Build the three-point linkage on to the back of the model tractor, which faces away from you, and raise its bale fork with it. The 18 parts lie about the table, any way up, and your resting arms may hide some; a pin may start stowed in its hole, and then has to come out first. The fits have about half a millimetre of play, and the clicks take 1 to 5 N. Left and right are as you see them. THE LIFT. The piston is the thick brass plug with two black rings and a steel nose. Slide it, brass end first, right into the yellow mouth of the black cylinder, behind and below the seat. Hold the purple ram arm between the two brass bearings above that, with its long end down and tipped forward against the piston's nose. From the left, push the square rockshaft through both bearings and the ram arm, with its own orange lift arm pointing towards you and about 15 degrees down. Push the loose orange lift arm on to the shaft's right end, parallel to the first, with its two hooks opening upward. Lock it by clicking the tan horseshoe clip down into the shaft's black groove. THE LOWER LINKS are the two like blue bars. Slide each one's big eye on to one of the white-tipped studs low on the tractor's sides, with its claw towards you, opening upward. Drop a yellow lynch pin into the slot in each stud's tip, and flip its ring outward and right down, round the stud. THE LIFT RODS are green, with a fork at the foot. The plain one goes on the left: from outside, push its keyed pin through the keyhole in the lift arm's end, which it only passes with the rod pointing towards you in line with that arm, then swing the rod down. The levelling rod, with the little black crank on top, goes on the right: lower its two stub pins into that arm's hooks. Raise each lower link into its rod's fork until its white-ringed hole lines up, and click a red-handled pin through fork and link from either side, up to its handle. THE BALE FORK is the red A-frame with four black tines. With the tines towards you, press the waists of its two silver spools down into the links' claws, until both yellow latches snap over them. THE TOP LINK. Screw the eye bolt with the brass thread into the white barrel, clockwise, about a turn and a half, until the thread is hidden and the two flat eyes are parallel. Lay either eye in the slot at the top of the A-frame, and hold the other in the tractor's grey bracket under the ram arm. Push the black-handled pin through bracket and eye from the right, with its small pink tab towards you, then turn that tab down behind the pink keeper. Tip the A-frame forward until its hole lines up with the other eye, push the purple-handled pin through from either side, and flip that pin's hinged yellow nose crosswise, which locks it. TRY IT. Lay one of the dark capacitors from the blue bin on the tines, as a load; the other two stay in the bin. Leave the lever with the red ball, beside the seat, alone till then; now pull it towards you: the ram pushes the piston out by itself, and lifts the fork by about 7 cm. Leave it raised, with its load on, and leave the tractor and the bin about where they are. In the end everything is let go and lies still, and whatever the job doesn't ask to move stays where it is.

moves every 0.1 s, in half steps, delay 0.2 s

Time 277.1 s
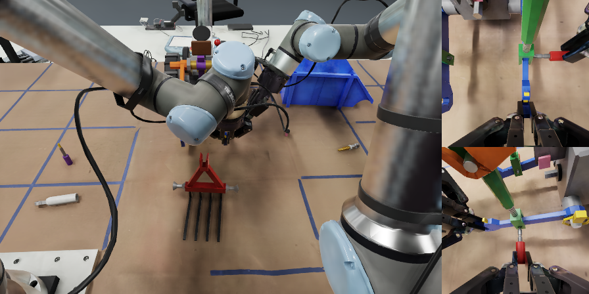C544 R516624400449582475494525597013 L503627382497594535600500506011

R492504498
R492504498
R492504498
R492502500
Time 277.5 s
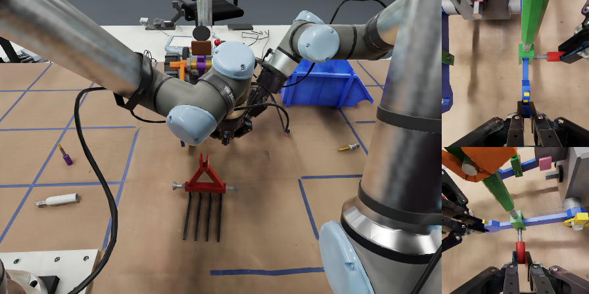C544 R515625400449582475494526596013 L503627382497594535600500506011

R490502499
R492502500
R490502499
R492504498
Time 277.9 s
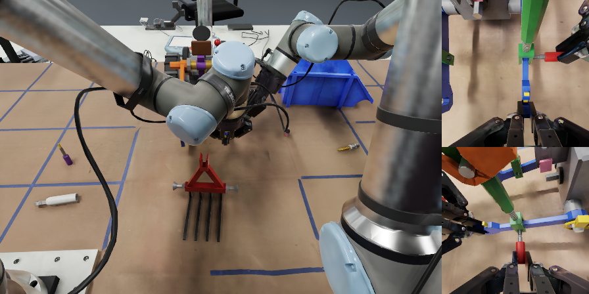C544 R514625400449582475494526596013 L503627382497594535600500506011

R492504498
R492502500
R492502500
R492502500
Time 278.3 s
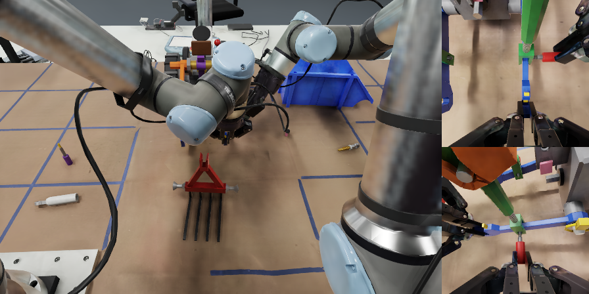C544 R514625399449582475494526596013 L503627382497594535600500506011

R490502499
R490502499
R490502499
R490500499
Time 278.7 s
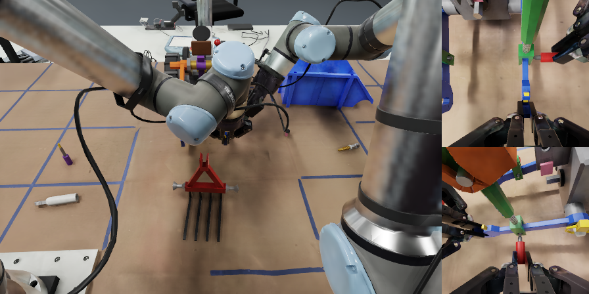C544 R513625399449582475494526596013 L502627382497594535600500506011

R490500499
R490502499
R490502499
R490502499
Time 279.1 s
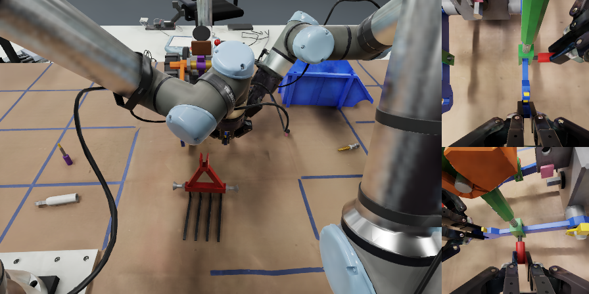C544 R512625399449582475494526596013 L503627382497594535600500506011

R490502499
R492502500
R492502500
R492502500
